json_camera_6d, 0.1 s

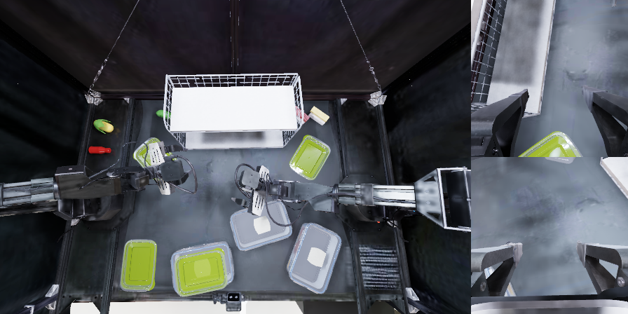R 4 111 679, -76 6 65, 25 -89 38, 60. L -155 13 641, 60 -23 77, 19 97 15, 60. Camera 771, 0 -22 -97
{"right": {"position": [0.004, 0.111, 0.679], "rotation": [-0.602, -0.451, -0.659, 0.254, -0.891, 0.378], "gripper": 0.060}, "left": {"position": [-0.155, 0.013, 0.641], "rotation": [0.776, -0.060, -0.627, 0.193, 0.970, 0.146], "gripper": 0.060}}

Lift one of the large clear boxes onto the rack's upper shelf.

{"right": {"position": [0.028, 0.108, 0.646], "rotation": [-0.572, -0.168, -0.803, 0.028, -0.982, 0.185], "gripper": 0.060}, "left": {"position": [-0.133, 0.051, 0.635], "rotation": [0.698, 0.252, -0.670, -0.056, 0.953, 0.299], "gripper": 0.060}}
